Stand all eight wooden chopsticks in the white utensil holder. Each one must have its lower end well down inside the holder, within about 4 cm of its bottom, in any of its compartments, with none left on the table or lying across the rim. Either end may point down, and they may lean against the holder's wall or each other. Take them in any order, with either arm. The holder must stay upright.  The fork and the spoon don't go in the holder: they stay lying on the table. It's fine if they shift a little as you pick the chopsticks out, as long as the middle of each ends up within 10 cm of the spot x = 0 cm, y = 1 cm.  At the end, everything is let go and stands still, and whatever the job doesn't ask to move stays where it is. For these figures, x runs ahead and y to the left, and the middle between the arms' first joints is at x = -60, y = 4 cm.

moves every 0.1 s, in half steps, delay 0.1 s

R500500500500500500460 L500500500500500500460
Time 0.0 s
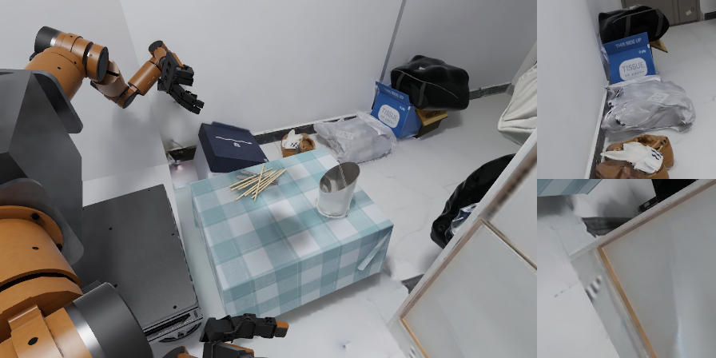C544 R517655290583540539448531579150e442664235 L427655540570563533566460437151e342659546

R500500500500500500460 L500500500500500500460
R500500500500500500460 L500500500500500500460
R500500500500500500460 L500500500500500500460
R500500500500500500460 L500500500500500500460
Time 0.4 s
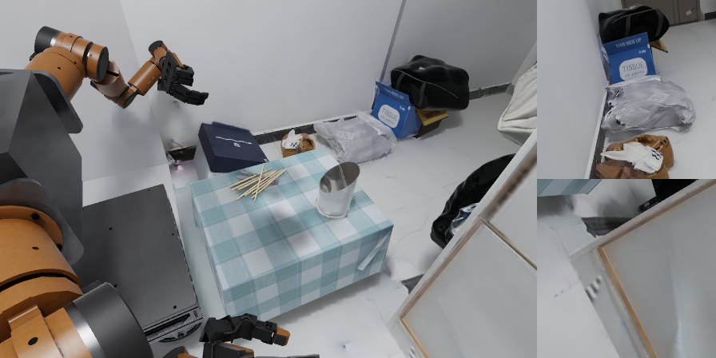C544 R517655290583540539448531579070e442664235 L427655540570563533566460437071e342659546

R500500500500500500460 L500500500500500500460
R500500500500500500493
R500500500500500500494
hold
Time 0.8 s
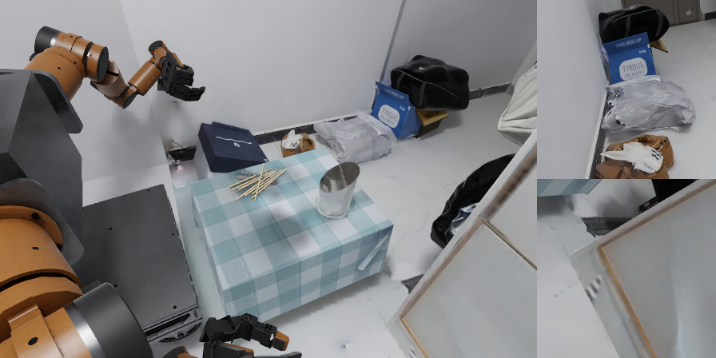C544 R517655290583540539448531579024e442664235 L427655540570563533566460437031e342659546

hold
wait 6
L503504490496500502500e499506492
L513516459484500502500e497520472
L525528418468498502500e496538441
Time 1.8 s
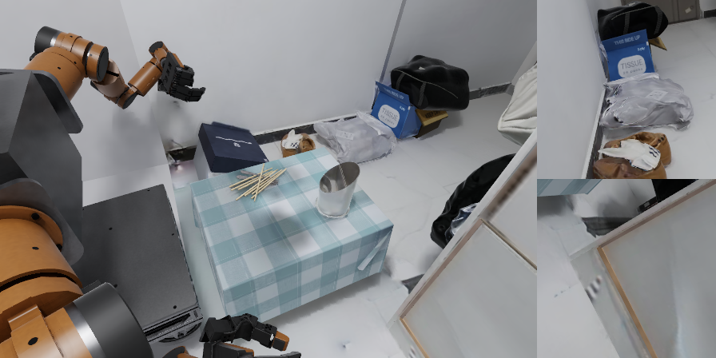C544 R517655290583540539448531579025e442664235 L428657536569566530567457439031e342662541

L534530377453500505500e498552413
L542514342443504506500e504552392
L545486312433506505500e508548372
L543452295427510502500e512540358
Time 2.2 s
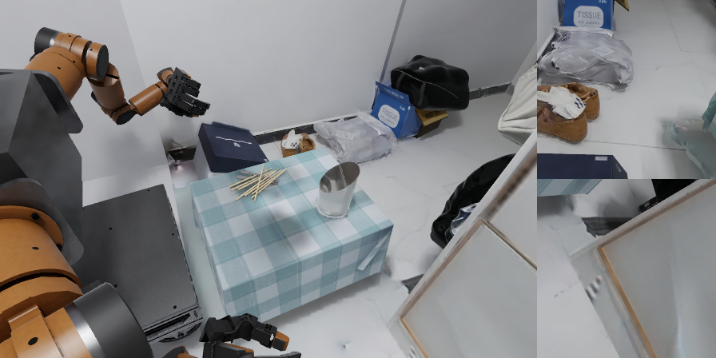C544 R517655290583540539448531579025e442664235 L437659503566575498568438461031e343670521

L537416297428514500500e516524355
L527384312430516500500e519510361
L514366339434518499500e518498373
L502372377446516496500e516490395
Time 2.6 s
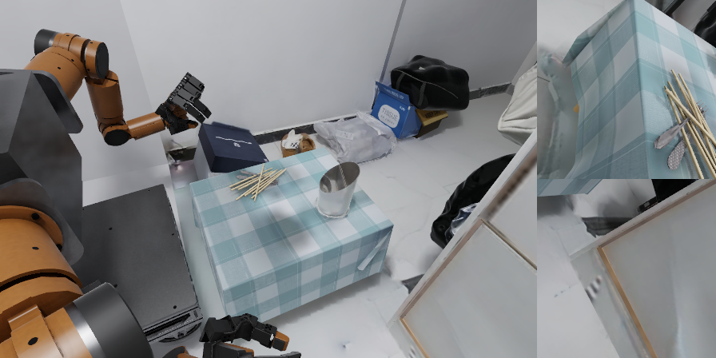C544 R517655290583540539448531579025e442664235 L443637463563562453566426490031e346674494

L496390413458514497500e513486421
L495432453476510497500e509490455
L498474484492504497500e504496484
L500494498
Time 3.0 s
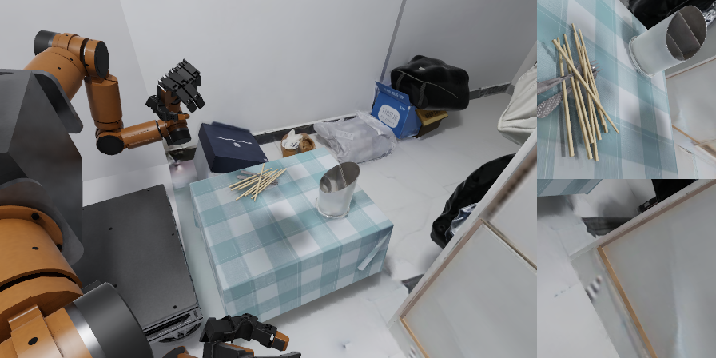C544 R517655290583540539448531579025e442664236 L442621451560550438564423500031e348672481

hold
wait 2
R499502512498498502500
R497504524495496506500
R495504528495496506500
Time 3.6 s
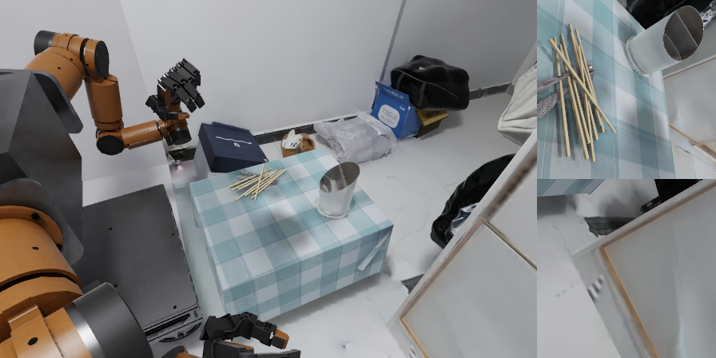C544 R517655293582542540446531578025e441665236 L442621451560550438564423500031e348672481

R495504528497496506500e473504511
R495504528497496506500e470504513
R496504522495498506500
R497504526495496506500
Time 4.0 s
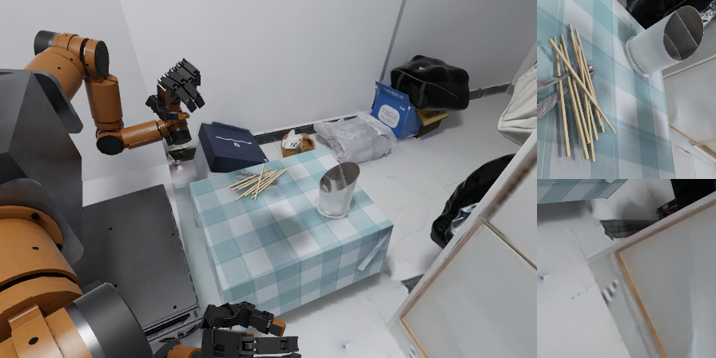C544 R516656299579547540443532576025e438665238 L442621451560550438564423500031e348672481

R497502524498496504500
R495502524498496504500
R495504528495496506500
R495504528495496506500
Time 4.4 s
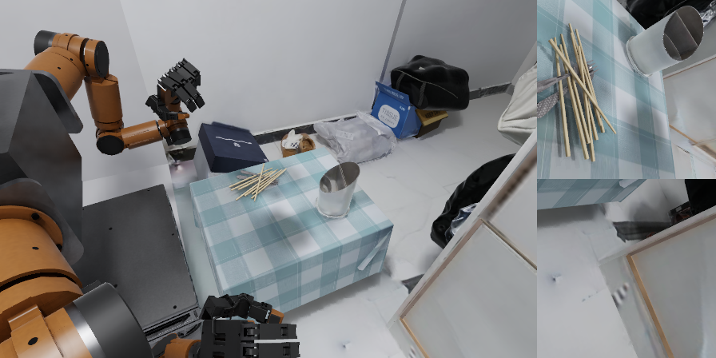C544 R515657305575551541439532572025e437666239 L442621451560550438564423500031e348672481

R495504528495496506500
R497504528495496506500
R497504528497496506500
R495504526497496506500
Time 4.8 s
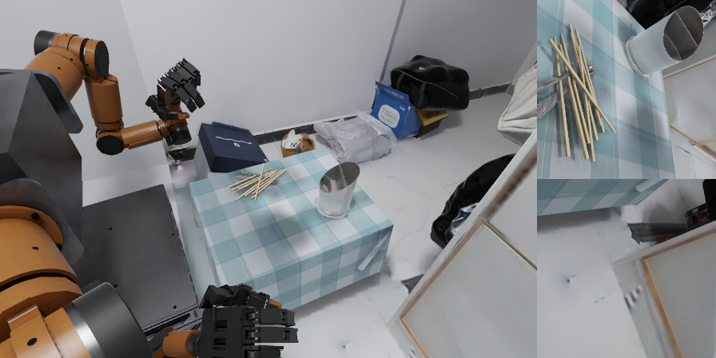C544 R514658310572555542436531570025e438666241 L442621451560550438564423500031e348672481

R495502524496498504500
R495502524496498504500e519504508
R497504528497496506500e521504508
R497504530495494506500
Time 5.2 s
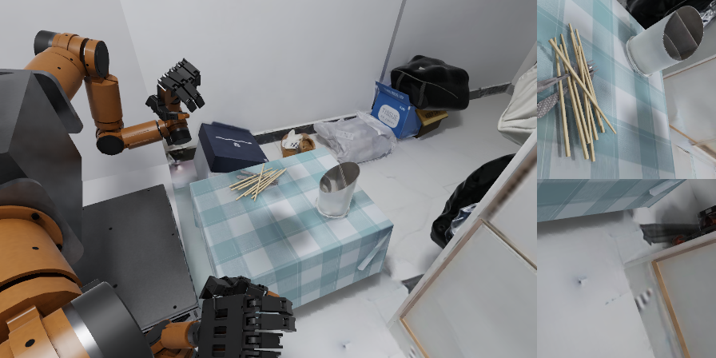C544 R513659316569559541433531567025e439667243 L442621451560550438564423500031e348672481

R495504528495496506500
R495504526497496506500
R495504528497496506500
R495504528495496506500e517504512
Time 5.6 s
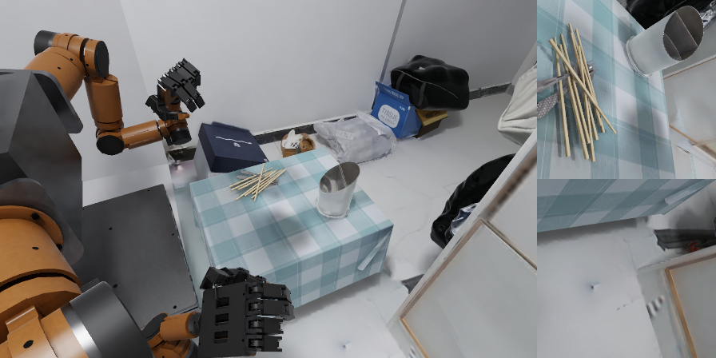C544 R512660322565564541429530564025e440668245 L442621451560550438564423500031e348672481

R497502524496496504500e521504510
R497502526496496504500
R495504526495496506500
R495504528497496506500
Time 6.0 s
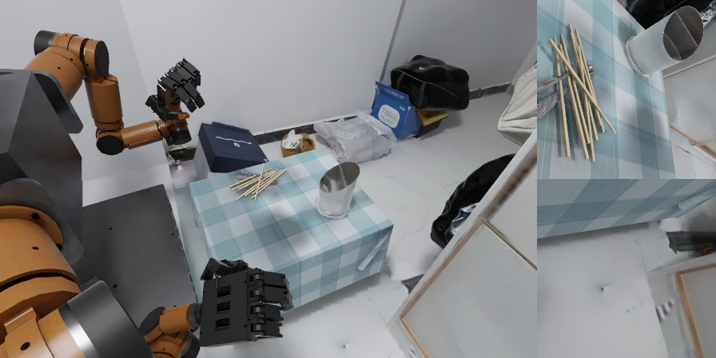C544 R511660327562568541427530561025e442668248 L442621451560550438564423500031e348672481

R497504526497496506500
R495504528495496506500e519504514
R495504528496496504500e522504517
R495502530498496504500
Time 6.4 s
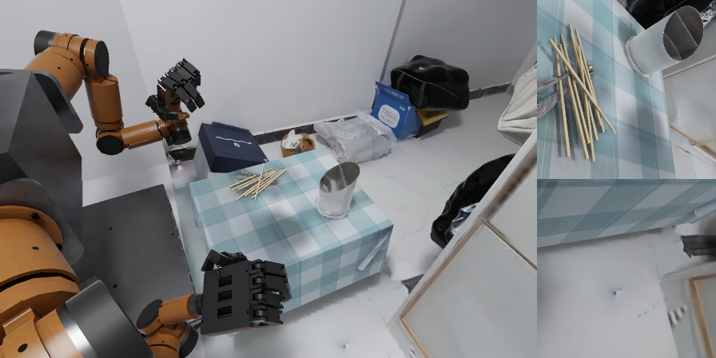C544 R511661333558571540424529558025e443669250 L442621451560550438564423500031e348672481

R497504524497496506500
R497504524495496506500
R495504526495496506500
R495504528497496506500e518504518
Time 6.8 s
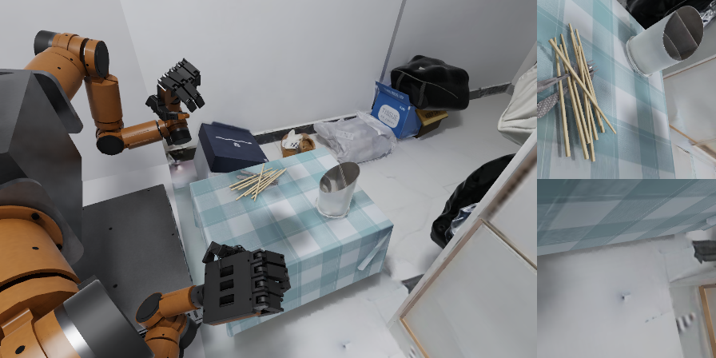C544 R510663338554575539421528555025e444670253 L442621451560550438564423500031e348672481

R495504526495496506500e522504521
R495502530496496504500
R497504528498496504500
R497504528495496506500
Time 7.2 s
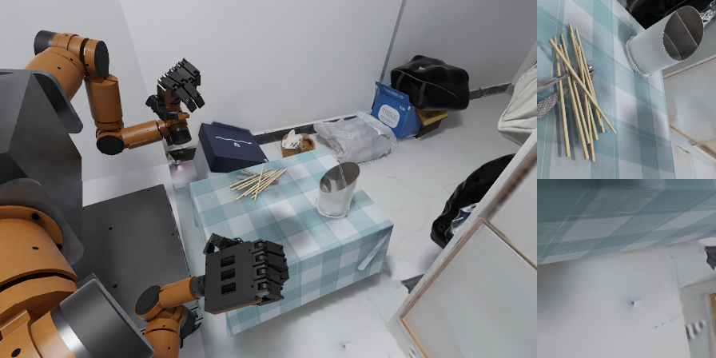C544 R509664344550578539419526552025e447670257 L442621451560550438564423500031e348672481

R495504524495498506500
R495504524497496506500e518502520
R495504526497496506500e524500519
R495502528496496504500
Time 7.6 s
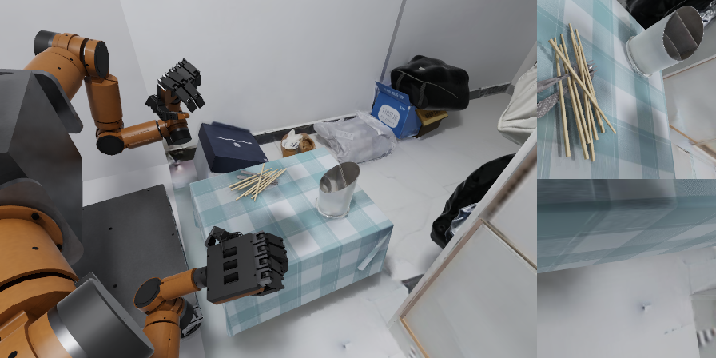C544 R508665349545581537416524549025e448671261 L442621451560550438564423500031e348672481

R495504528496496504500
R497504528495496506500
R497504528495496506500
R495504528497496506500e520500522
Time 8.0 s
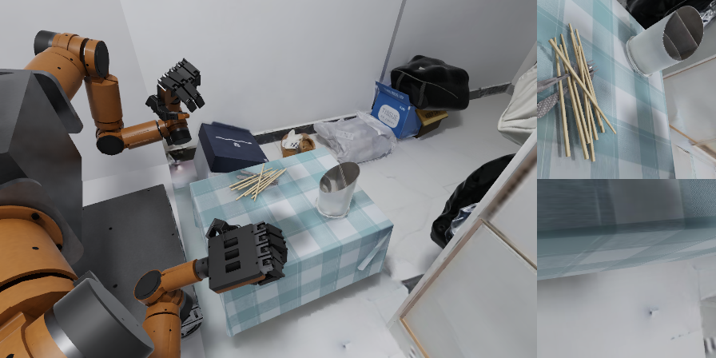C544 R507666355541584535414523545025e450671265 L442621451560550438564423500031e348672481

R495504524497496506500e524498523
R495502526498496504500
R497504528495496506500
R497506528495496506500
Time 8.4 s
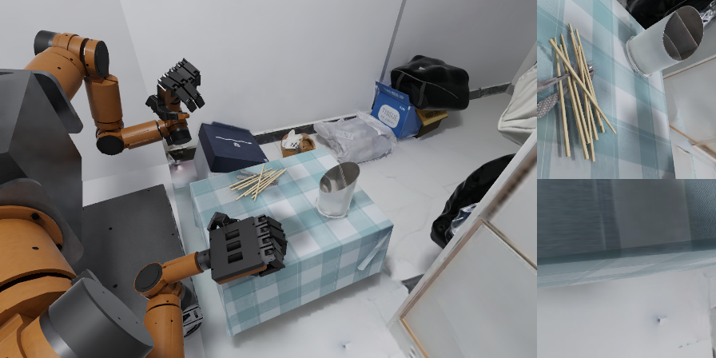C544 R506667361536587534412521542025e452671269 L442621451560550438564423500031e348672481

R495504526497496506500
R495504526495496506500e521496526
R495504528495496506500e527496529
R495502530496496504500
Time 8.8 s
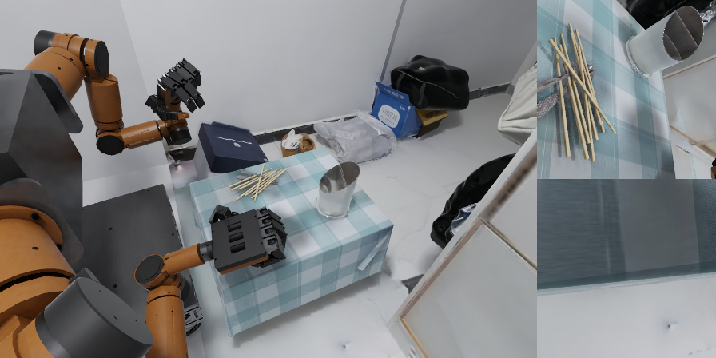C544 R505668366532589532410518539025e454670274 L442621451560550438564423500031e348672481

R497504526498498504500
R497506524497496506500
R495506526495496506500e520494522
R495504526495496506500e523492529
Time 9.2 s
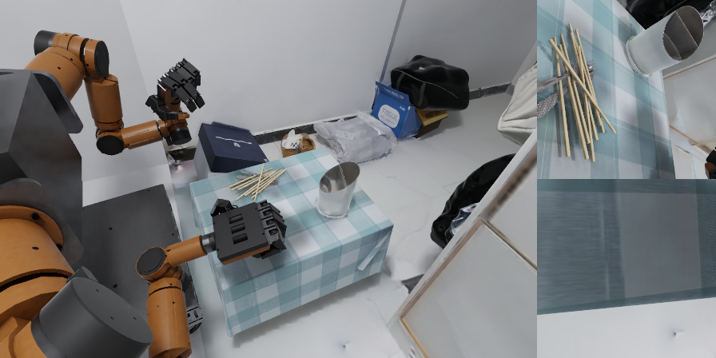C544 R504670373527592529408515536025e456670279 L442621451560550438564423500031e348672481

R495502530496496504500
R495504528496496504500
R495504528495496506500
R497506526497496506500e519490526
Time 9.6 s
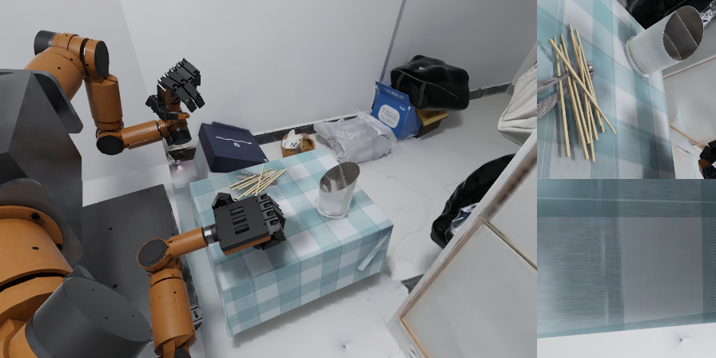C544 R503671378522594527406513533025e459668284 L442621451560550438564423500031e348672481

R497504524497496506500e525490525
R497502524496496504500
R495504528496496504500
R495506528495496506500
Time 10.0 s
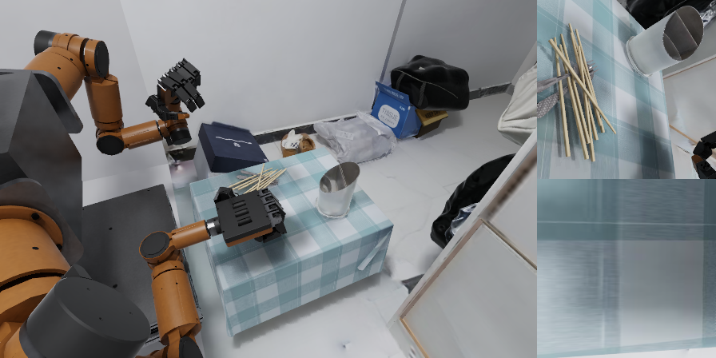C544 R503672383519595525405511530025e461667288 L442621451560550438564423500031e348672481

R495506526495498506500e519488528
R495506526495498506500e523484529
R497502530498496504500
R495504528497496506500
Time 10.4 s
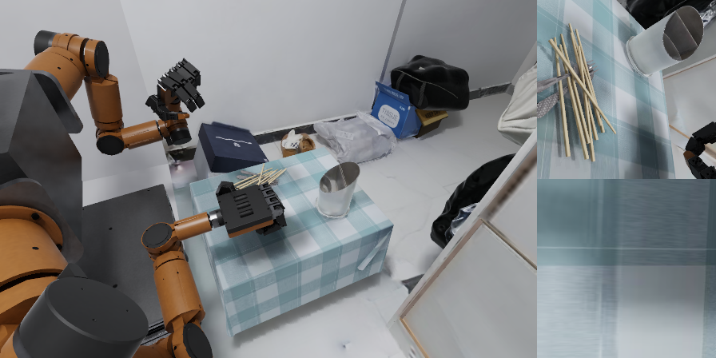C544 R502673389514596522404508527025e463664294 L442621451560550438564423500031e348672481

R495506524495496506500
R495506524496496504500e520486522
R495506526495496506500e523482525
R497504528496496504500
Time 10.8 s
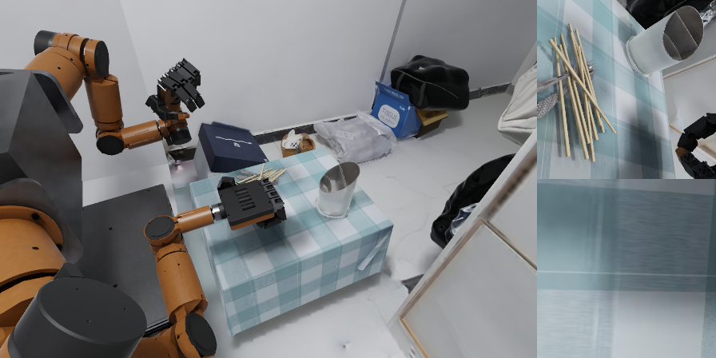C544 R501675394510598519403505524025e465662298 L442621451560550438564423500031e348672481

R497506526498496504500
R495506526495496506500
R495506526495496506500e517480526
R495506528497496506500e521478526
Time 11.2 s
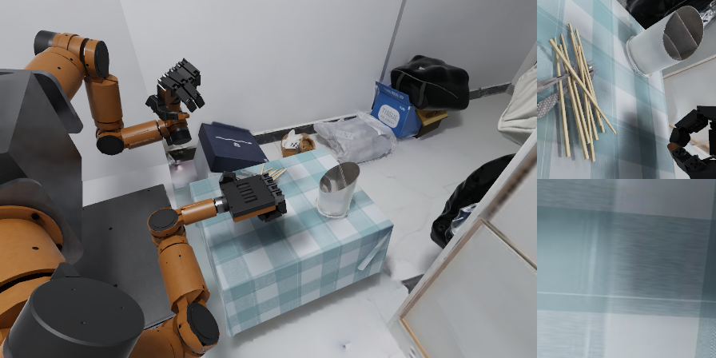C544 R499677400505599516402501521025e466660303 L442621451560550438564423500031e348672481

R497504524496496504500
R495506524496496504500
R495508526495498506500
R495508526495498506500e515478526
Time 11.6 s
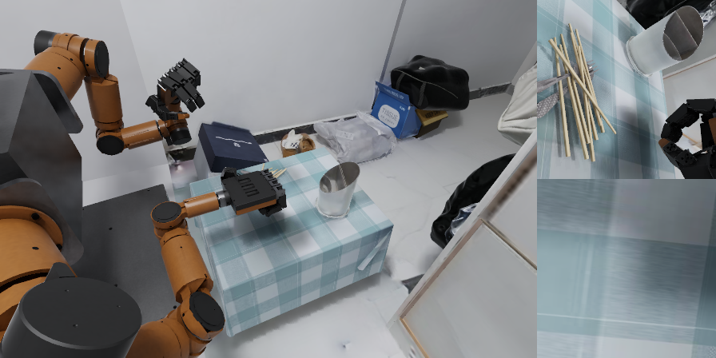C544 R499679405501599513402499519025e468656307 L442621451560550438564423500031e348672481

R495506526497496506500e521476525
R497504526496496504500
R495508526495496506500
R495508526495496506500
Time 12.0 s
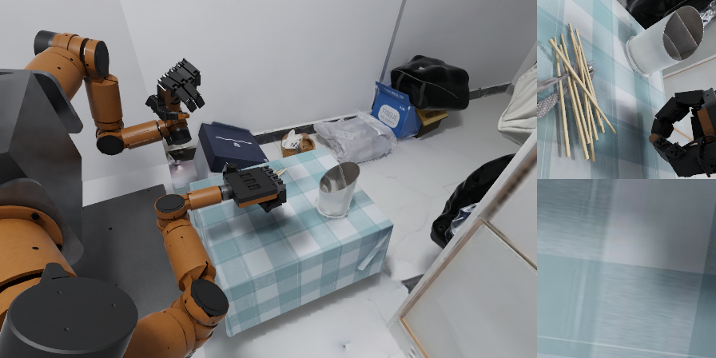C544 R497680411496599510401495516025e470652312 L442621451560550438564423500031e348672481

R498506522496496504500e514478522
R496506520498496504500e516476520
R498506518498498504500
R496508518498498504500
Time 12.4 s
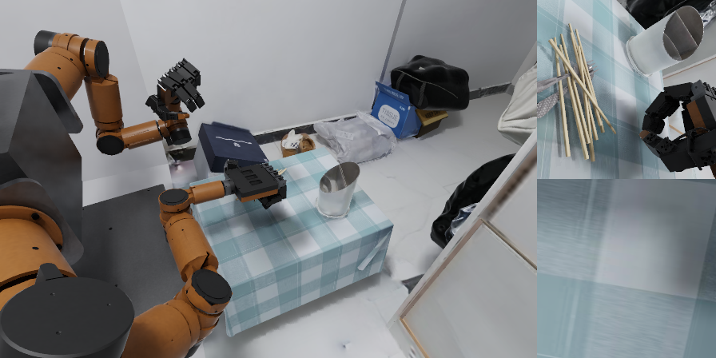C544 R497682416493600507401492514025e471648316 L442621451560550438564423500031e348672481

R496506516498498502500
R496506514498498502500e508482515
R497506512498498504500e513480513
R501502510
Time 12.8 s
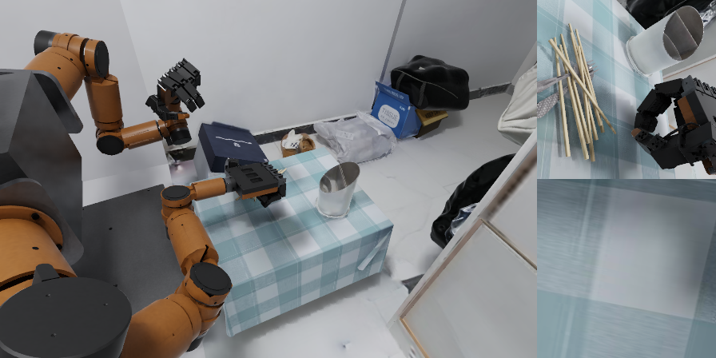C544 R496684418490599505401490512025e471646318 L442621451560550438564423500031e348672481

R499504510498498502500
R497504510
R497502508
R497504508498498502500
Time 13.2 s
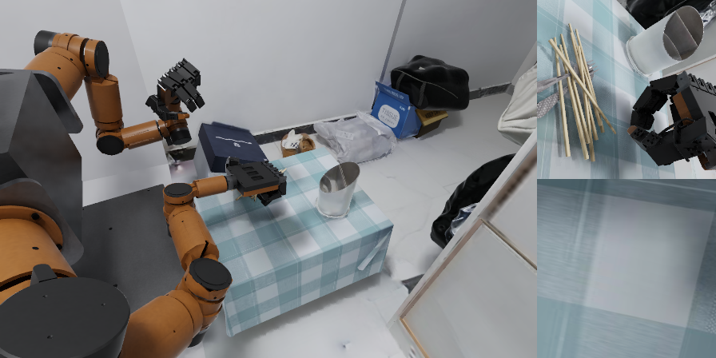C544 R495684420490599504401489512025e472644320 L442621451560550438564423500031e348672481

R499504506e509486509
R499502506e511486509
R499500506
R500502504500500502500
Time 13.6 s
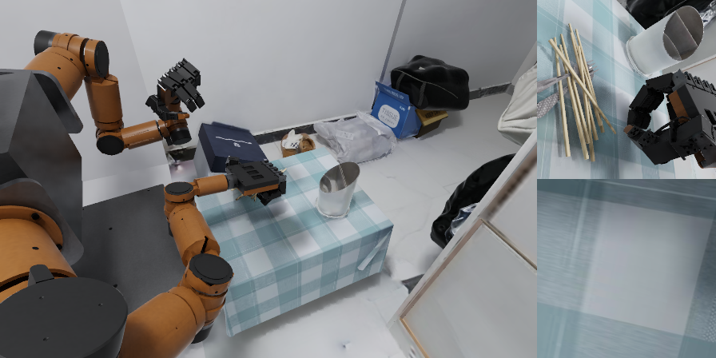C544 R495685421489599503401489511025e472643321 L442621451560550438564423500031e348672481

R500502504
R500500504498498502500
R498502504
R500502504
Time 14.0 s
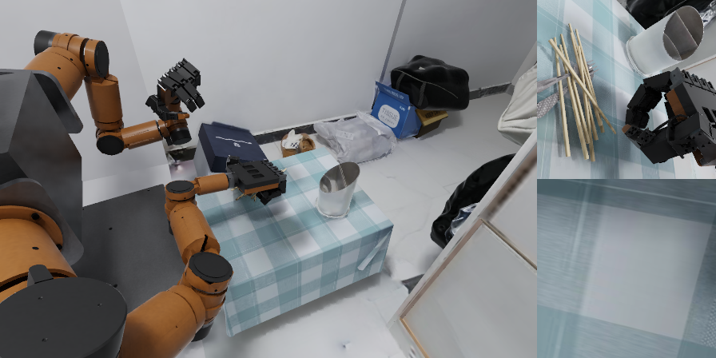C544 R495686422487599502401487510025e472642322 L442621451560550438564423500031e348672481

R500502504
R499502506
R497502506e505488507
R498502504498498502500e507488507
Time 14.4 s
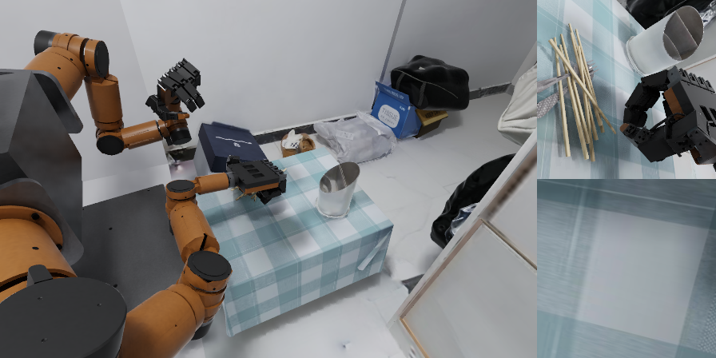C544 R494686423487599502401487510025e472641323 L442621451560550438564423500031e348672481

R502500504
hold
hold
hold
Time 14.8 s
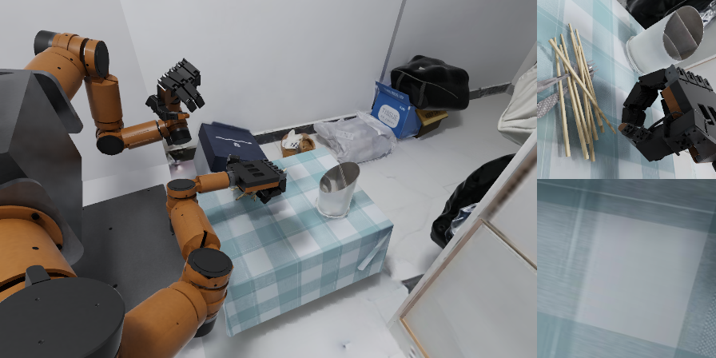C544 R495687424487599501401487509025e472640323 L442621451560550438564423500031e348672481

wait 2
R502512504
R503524506
R504526504
R504526504
R506528505
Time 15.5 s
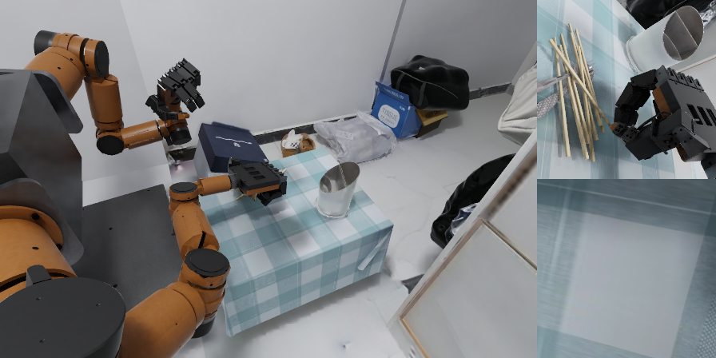C544 R495692425486599501401486509025e471641324 L442621451560550438564423500031e348672481

R504522504
R502514502
R500510500
R500506500
